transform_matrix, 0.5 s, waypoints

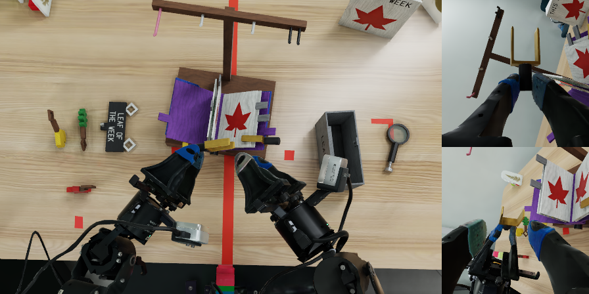R 247 -29 225, 78 58 -22, 10 -47 -88, 38. L 264 45 195, 77 -62 12, -10 -30 -95, 12. Camera 132 7 822, 22 0 -98, 1 -100 0
right matrix: 0.617 0.100 0.781 0.247 -0.663 -0.469 0.584 -0.029 0.424 -0.878 -0.223 0.225; gripper: 0.038
left matrix: -0.627 -0.102 0.772 0.264 -0.720 -0.303 -0.625 0.045 0.297 -0.948 0.117 0.195; gripper: 0.012

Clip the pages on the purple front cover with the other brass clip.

right matrix: 0.562 0.348 0.750 0.343 -0.279 -0.774 0.568 -0.016 0.779 -0.528 -0.338 0.200; gripper: 0.039
left matrix: -0.736 -0.100 0.669 0.298 -0.670 0.245 -0.701 0.133 -0.094 -0.964 -0.247 0.176; gripper: 0.000
